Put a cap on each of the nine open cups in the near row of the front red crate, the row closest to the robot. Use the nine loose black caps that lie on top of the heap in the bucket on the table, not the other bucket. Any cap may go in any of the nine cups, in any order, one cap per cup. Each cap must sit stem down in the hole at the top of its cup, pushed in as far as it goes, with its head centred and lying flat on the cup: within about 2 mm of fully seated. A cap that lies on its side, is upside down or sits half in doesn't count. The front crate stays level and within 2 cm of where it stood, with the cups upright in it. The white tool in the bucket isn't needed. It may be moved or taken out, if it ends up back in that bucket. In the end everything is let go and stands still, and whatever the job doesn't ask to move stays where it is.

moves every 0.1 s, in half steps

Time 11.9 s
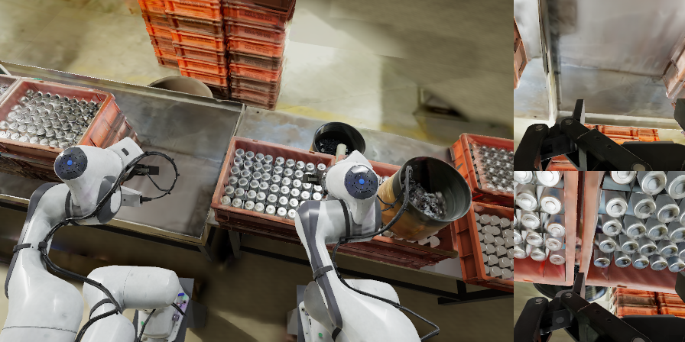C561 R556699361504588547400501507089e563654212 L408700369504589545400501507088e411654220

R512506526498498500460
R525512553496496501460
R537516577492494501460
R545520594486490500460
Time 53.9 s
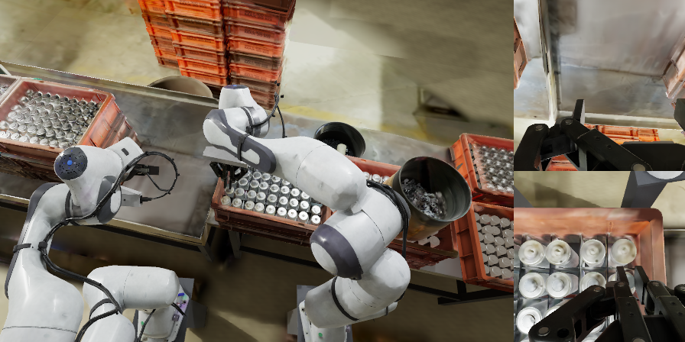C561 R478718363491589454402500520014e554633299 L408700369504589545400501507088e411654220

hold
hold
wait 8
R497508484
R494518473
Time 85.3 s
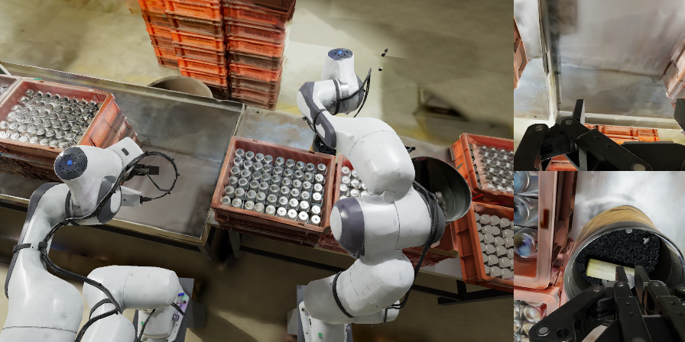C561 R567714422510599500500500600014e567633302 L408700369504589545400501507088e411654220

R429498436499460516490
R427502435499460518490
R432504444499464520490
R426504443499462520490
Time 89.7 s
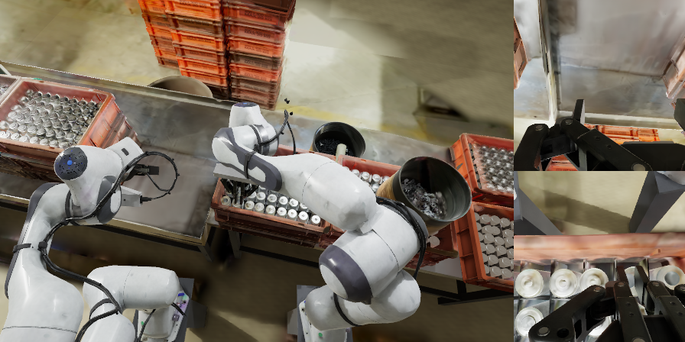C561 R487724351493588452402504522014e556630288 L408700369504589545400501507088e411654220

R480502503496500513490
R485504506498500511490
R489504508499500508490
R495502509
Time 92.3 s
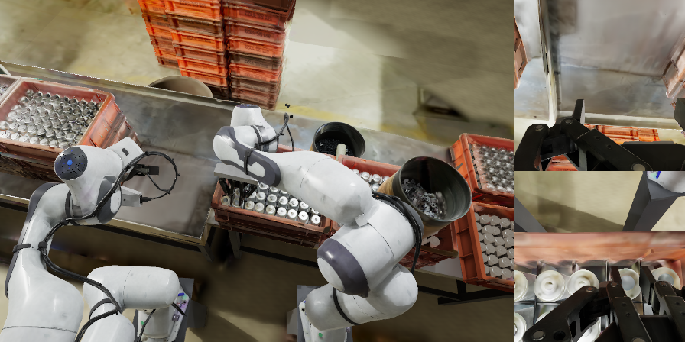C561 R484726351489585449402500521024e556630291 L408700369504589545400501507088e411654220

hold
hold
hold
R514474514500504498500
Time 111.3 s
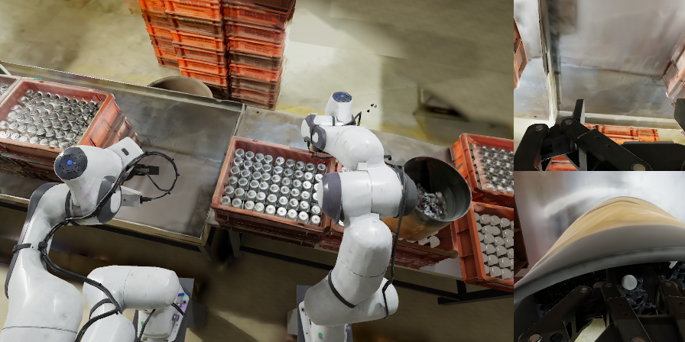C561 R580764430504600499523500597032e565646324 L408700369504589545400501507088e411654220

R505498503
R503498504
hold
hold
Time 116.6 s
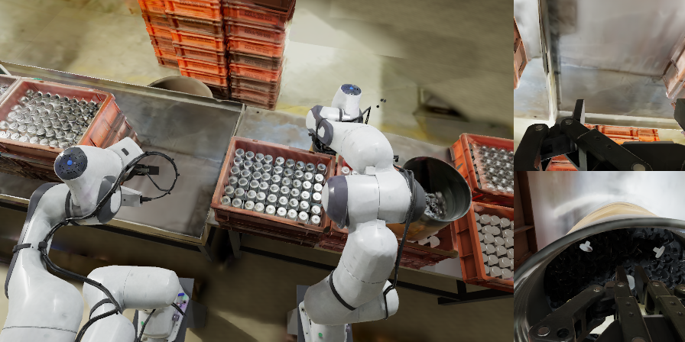C561 R579751430497600500519500598014e567642318 L408700369504589545400501507088e411654220

R502328502502464514490
R496332499503460516490
R487340496501458516490
R466356477499454516490
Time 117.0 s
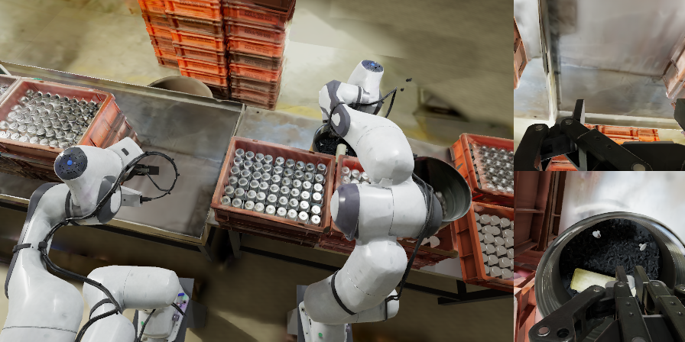C561 R578725427488599500498500600014e569636310 L408700369504589545400501507088e411654220

R447370462497452517490
R436410452496456515490
R433442446496462513490
R434466444496466511490
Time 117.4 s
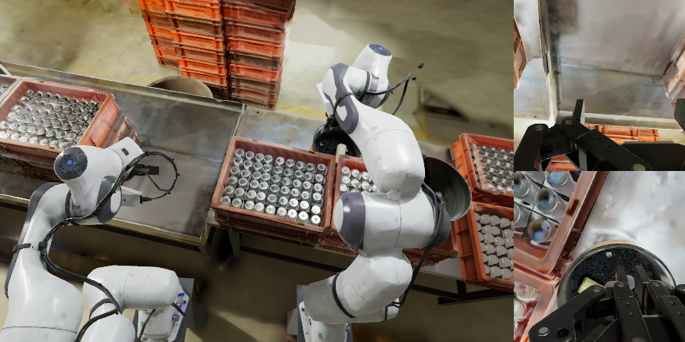C561 R568710420480598495474499597014e569634304 L408700369504589545400501507088e411654220

R455488459497478507490
R454498453497478507490
R448504443495476509490
R439504433494472511490
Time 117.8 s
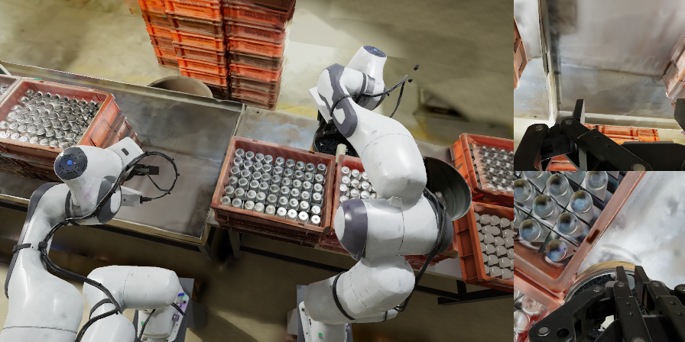C561 R560709413476597490461499592014e569632300 L408700369504589545400501507088e411654220

R455502448495480507490
R453502447497478505490
R446502444495476507490
R437504435493472509490
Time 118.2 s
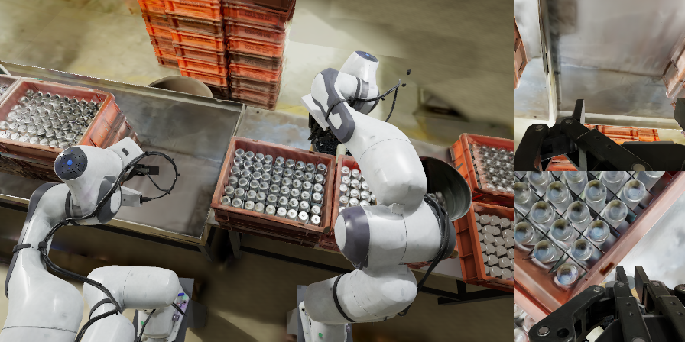C561 R552709405473595485449499586014e568631296 L408700369504589545400501507088e411654220

R432506432493470509490
R432508432493468507490
R432510430493468507490
R432512430493470507490
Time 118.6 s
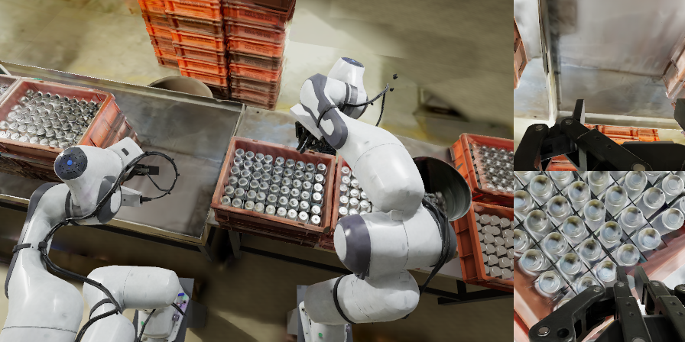C561 R540710395472593476434499575014e567630292 L408700369504589545400501507088e411654220

R432512432491470507490
R432512432491470507490
R454508451493478505490
R454510453494480503490
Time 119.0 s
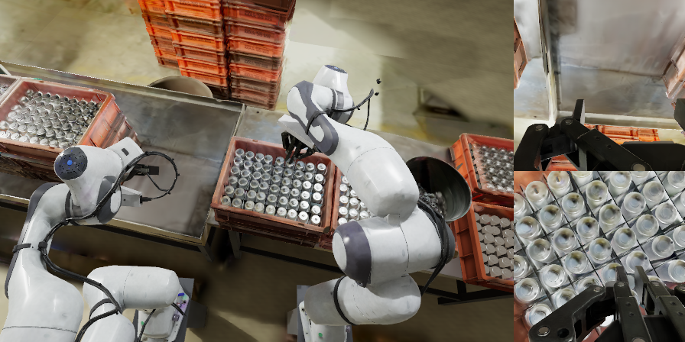C561 R530712385472590468423499564014e565629290 L408700369504589545400501507088e411654220

R449510449492478503490
R440512441493474505490
R450510451492478503490
R449510449494480503490
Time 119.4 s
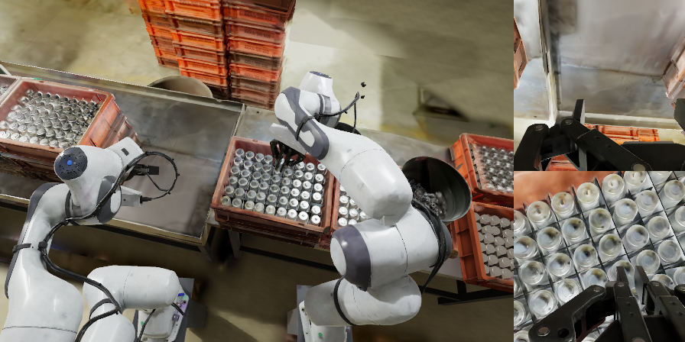C561 R521714378474588461416499553014e564629290 L408700369504589545400501507088e411654220

R447510448492478503490
R440512441492476503490
R452510451494480501490
R450512451494482501490
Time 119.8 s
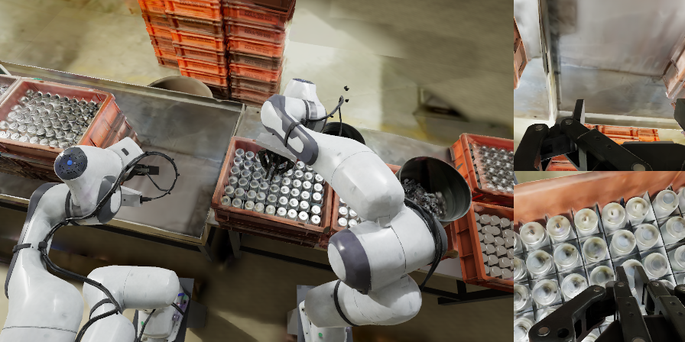C561 R512716369477586454410498543014e562629289 L408700369504589545400501507088e411654220

R447512448492480501490
R440512443492478501490
R450512455492484499490
R455514457494486499490
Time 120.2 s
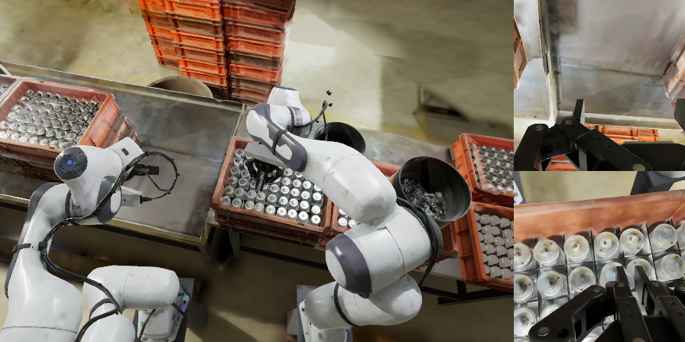C561 R504718361481584449405498532014e561629289 L408700369504589545400501507088e411654220

R461516460494488499490
R466518463494488499490
R471518468494490499490
R478514477496492499490
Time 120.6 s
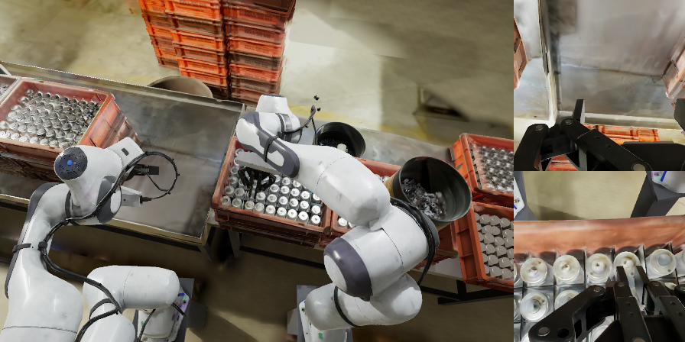C561 R499720354484583446403499526014e560629288 L408700369504589545400501507088e411654220

R483514484496494501490
R488514488
R490514489
R493514491498498498490
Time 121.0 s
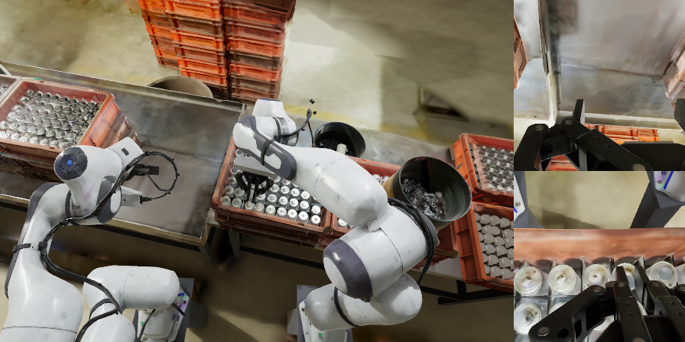C561 R497722351485581444403498523014e559629288 L408700369504589545400501507088e411654220

R491514491
R491514491500498498490
R491512493
R491510497
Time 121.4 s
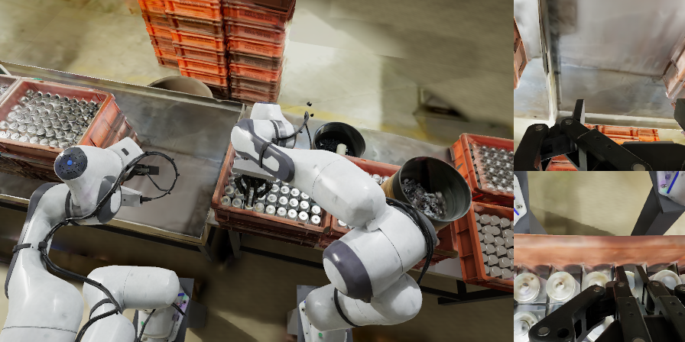C561 R497723348487581442402499521014e559629288 L408700369504589545400501507088e411654220

R492506503
R495504507
R495504509
R495504509
R495504509
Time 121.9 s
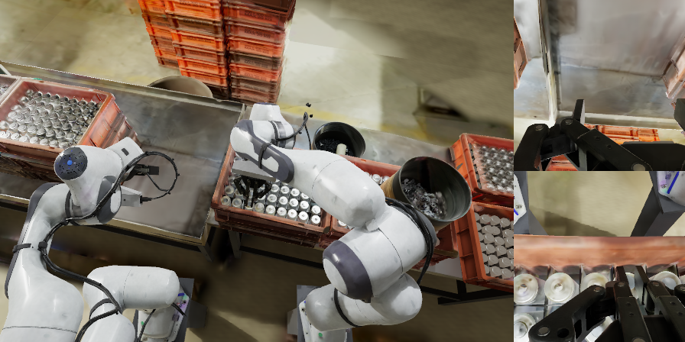C561 R496724348487581443402499521014e559629288 L408700369504589545400501507088e411654220

R497504507
R497502505
hold
hold
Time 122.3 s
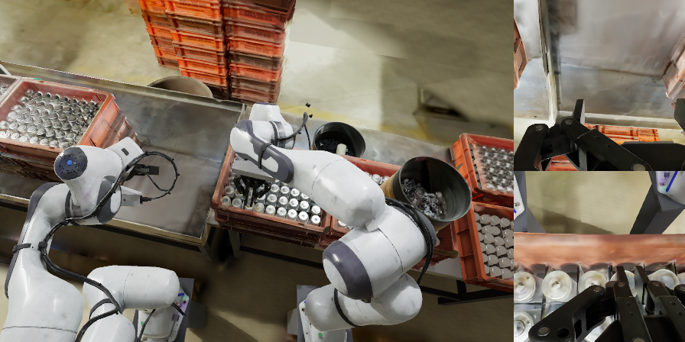C561 R496724349486581443402498521014e559629288 L408700369504589545400501507088e411654220

hold
R500502502
R502504502
R502508502
R502512502498500498490
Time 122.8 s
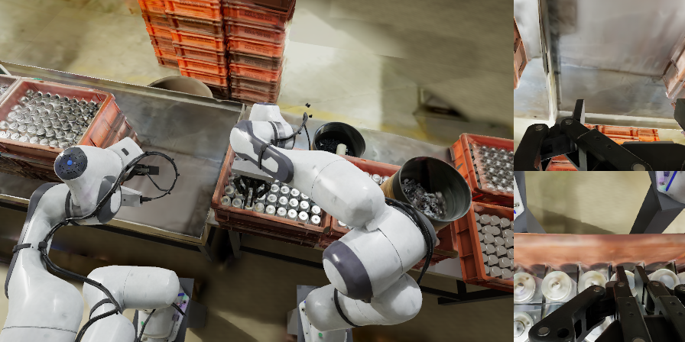C561 R496724349486581443402499522014e559629288 L408700369504589545400501507088e411654220

R504516499495498497490
R502518500495498497490
R502514502
R502510502
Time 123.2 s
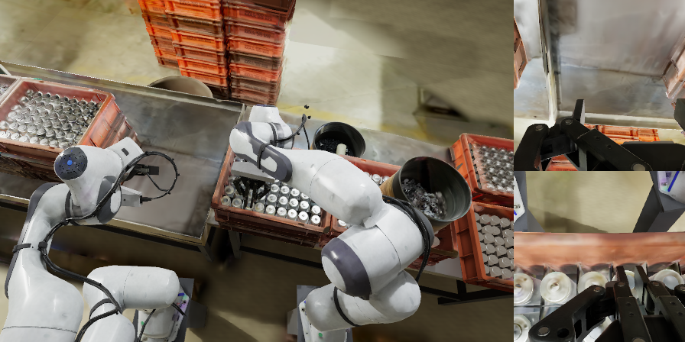C561 R496726348487580442402500522014e558630289 L408700369504589545400501507088e411654220

R503504504
R503502504
R503502504
R503502504
R503502504
R503502504
R503502504
R503502504
R503502504
R503502504
R503502504
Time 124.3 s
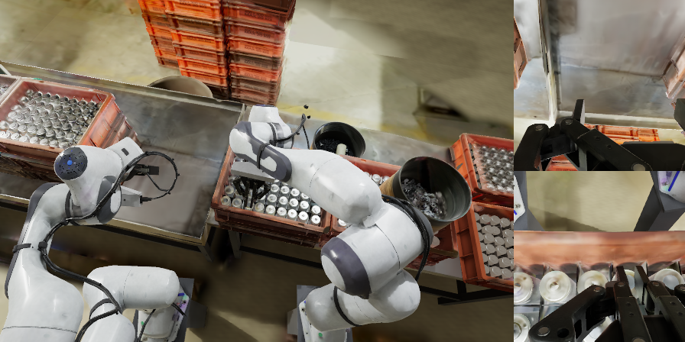C561 R496726348487580442402500522014e558630289 L408700369504589545400501507088e411654220

R502502502
hold
hold
hold
hold
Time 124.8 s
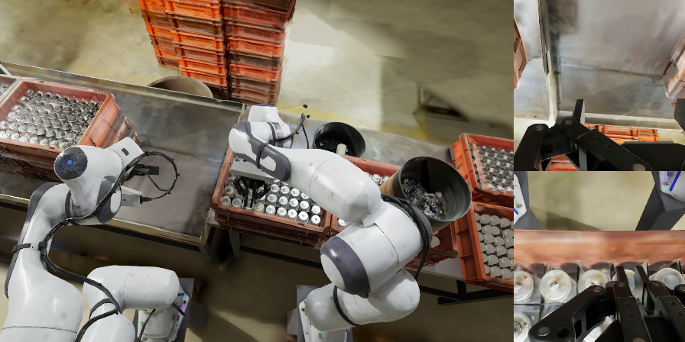C561 R496726349488580441402501521014e558630290 L408700369504589545400501507088e411654220

R502502500500500500514
R502502500500500500511
R502502500500500500511
hold
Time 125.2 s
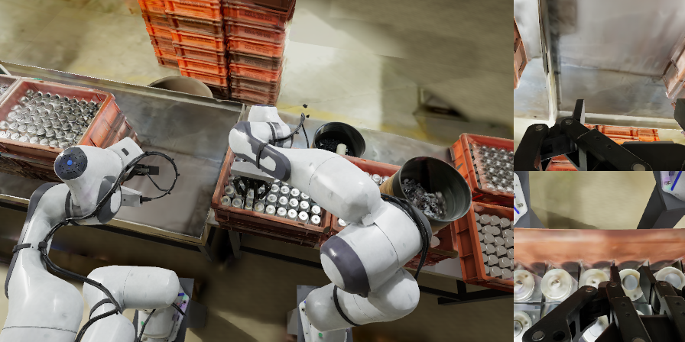C561 R496727349488580441402501521025e558630290 L408700369504589545400501507088e411654220

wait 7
R510472515502496500500
R521446531506490499500
R546442547510482500506
R562446557512474500506
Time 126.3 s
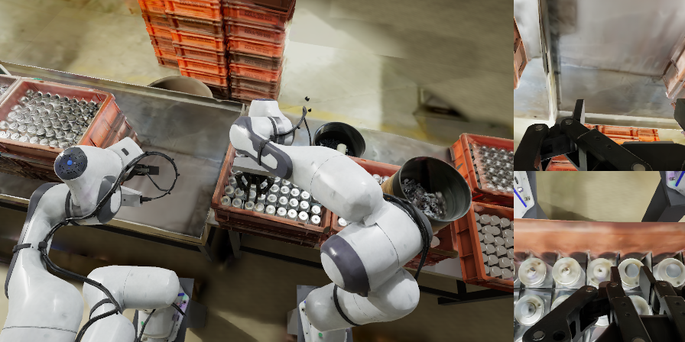C561 R500723353492582444401502517027e558630290 L408700369504589545400501507088e411654220

R575458561514470502506
R560470545510474500500
R560476545511472502500
R564478547512468502500
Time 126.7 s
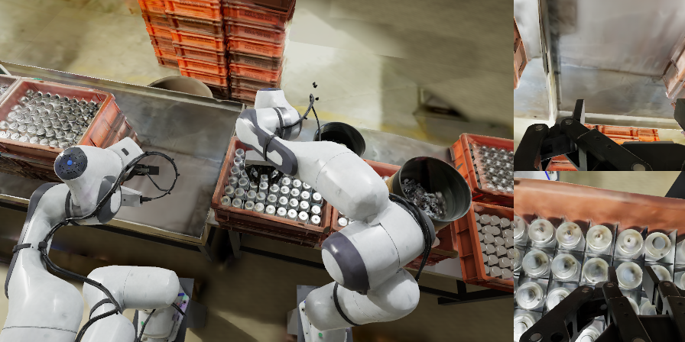C561 R510720361499586450400501505030e559630291 L408700369504589545400501507088e411654220

R569478550512466502500
R574478555515464504500
R576478559517462503500
R565478552517464505500
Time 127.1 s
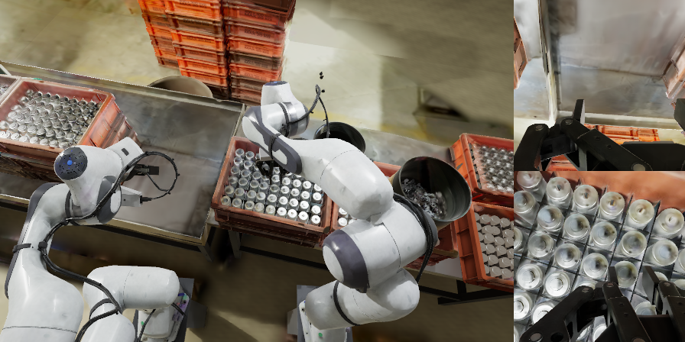C561 R521719369507590457401502488030e560630291 L408700369504589545400501507088e411654220

R565478552517462505500
R569476552519460507500
R560476543517466507500
R565474542520464509500
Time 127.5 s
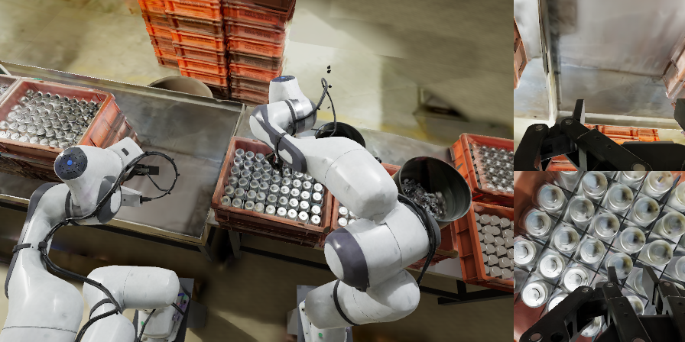C561 R530718378511593466404501471030e561630291 L408700369504589545400501507088e411654220

R570474546522460509500
R560476533519466507500
R566480532520464509500
R570482533520460511500
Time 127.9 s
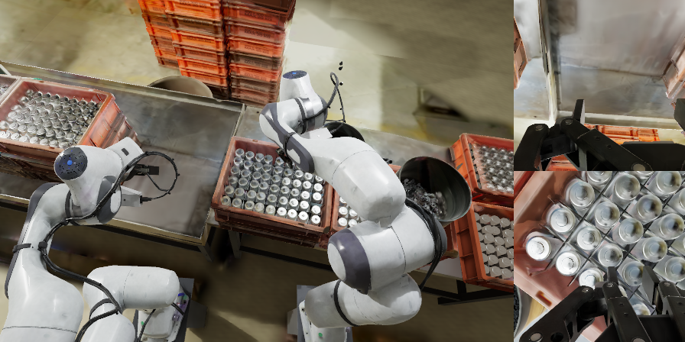C561 R538717386512596476411500455030e563629289 L408700369504589545400501507088e411654220

R560484523516466510500
R565482524516464510500
R569482529518460511500
R556484523516466510500
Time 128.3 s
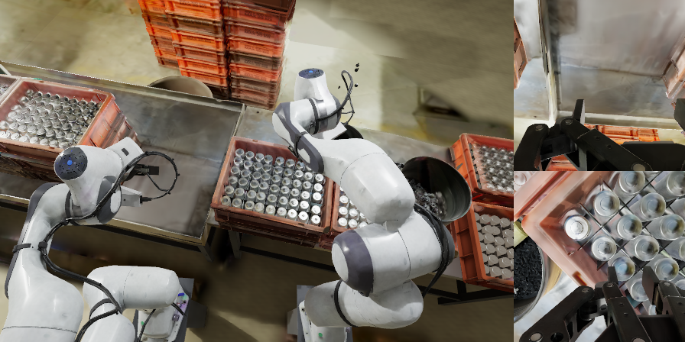C561 R547716393510598485420499440030e564629287 L408700369504589545400501507088e411654220

R563484526516464512500
R566484530518460513500
R552484522516468512500
R556484523514466514500
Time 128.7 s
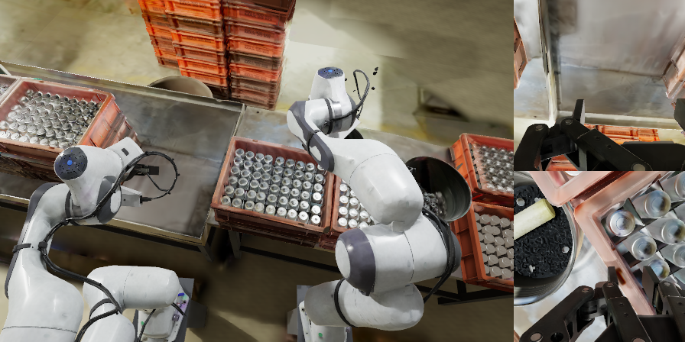C561 R557716400507600494431500427030e566629286 L408700369504589545400501507088e411654220

R557484527515462518500
R542484522513468516500
R547486527511468520500
R548488535512464522500
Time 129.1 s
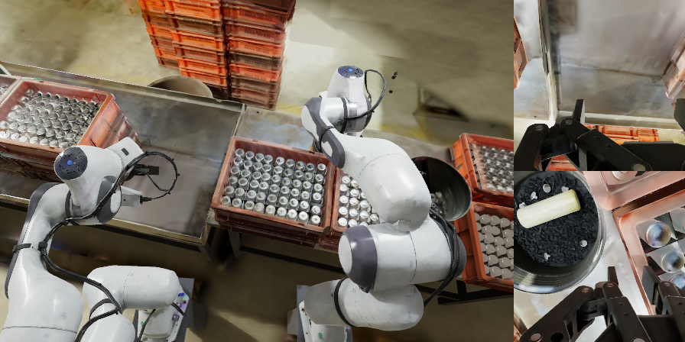C561 R566715405501600500445501417030e568629286 L408700369504589545400501507088e411654220

R537490531509468521500
R545492541509466521500
R549492553510464523500
R539490553507468521500
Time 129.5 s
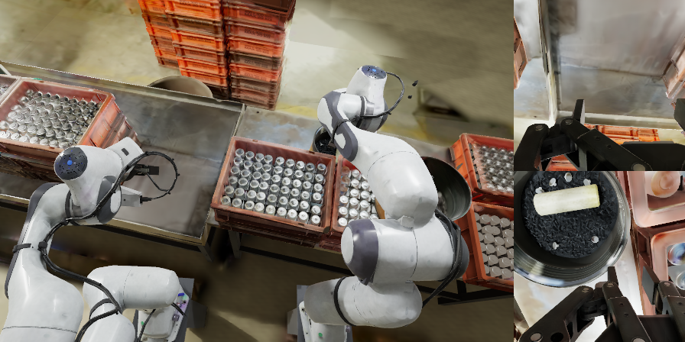C561 R575715409492600504460500408030e570629289 L408700369504589545400501507088e411654220

R546500560507468521500
R547510565506464523500
R539510557505468521500
R531530552503466522500
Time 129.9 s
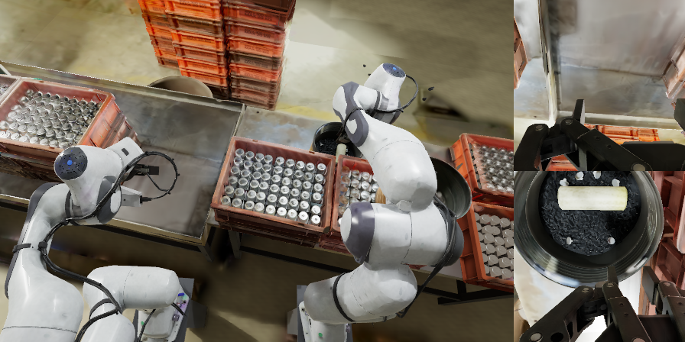C561 R583718416483598505475501403030e571631297 L408700369504589545400501507088e411654220

R520548547504464524500
R508550539501466522500
R496560529501466522500
R483566521502466524500
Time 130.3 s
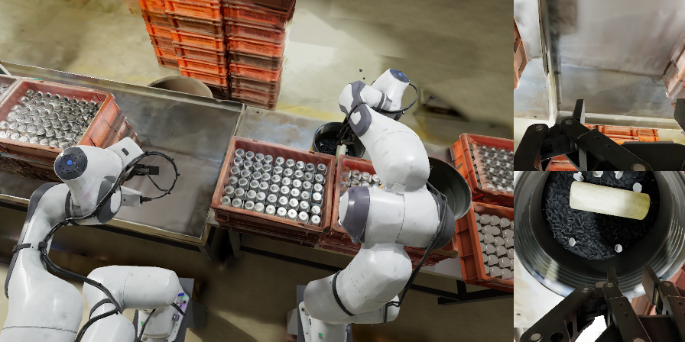C561 R586729421475597502491499400030e573635307 L408700369504589545400501507088e411654220

R472568517502466524500
R467566509502470524500
R465556508501474522500
R467542507503478520500
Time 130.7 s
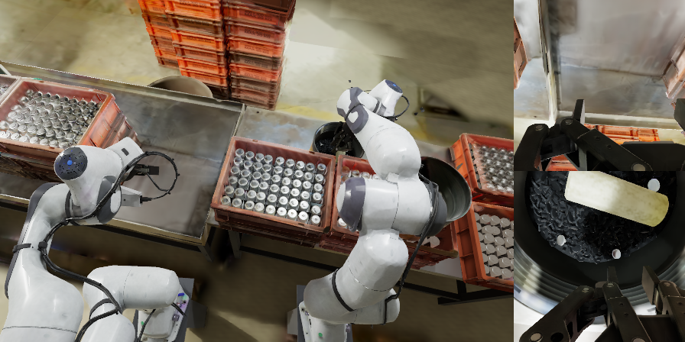C561 R582742420467594496506497400030e574639314 L408700369504589545400501507088e411654220

R471530509503482518500
R477514510504486515500
R479506509504490514500
R482502511504494512500
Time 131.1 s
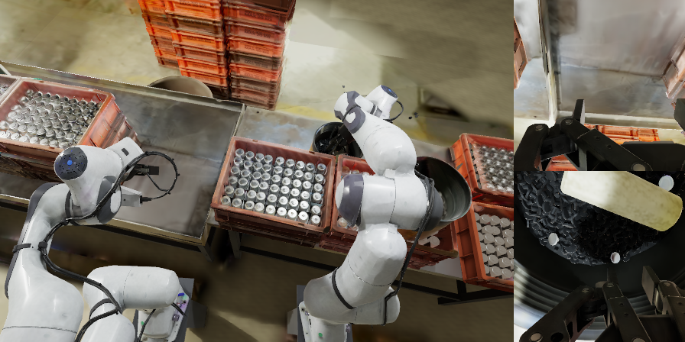C561 R580748419465593493512497401030e574641317 L408700369504589545400501507088e411654220

R482500511506494511500
R482502511506496511500
R483502511506496511500
R483504509506496509500
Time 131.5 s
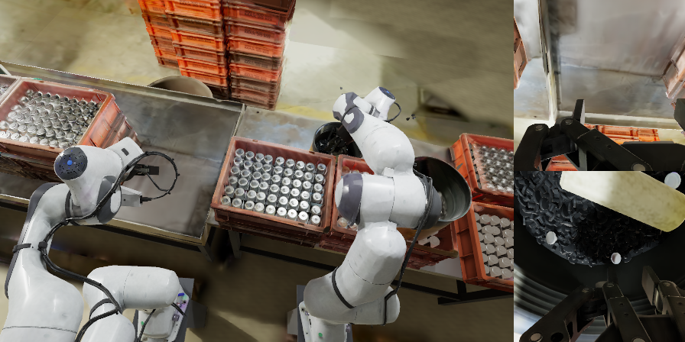C561 R579750419464593492514497401030e574642318 L408700369504589545400501507088e411654220

R485504508506496509500
R485500508506498509500
R487494508506498509500
R489490508506500509500
